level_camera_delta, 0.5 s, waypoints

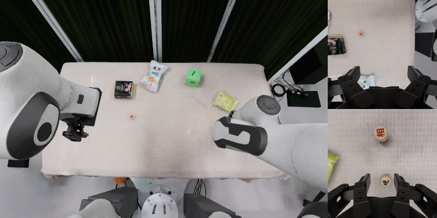R 304 796 196, 0 100 2, -7 2 -100, 44. L -237 535 161, 0 100 1, -9 1 -100, 85. Camera 853, 0 94 35, 100 0 0

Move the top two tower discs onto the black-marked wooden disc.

R584487497498498500499
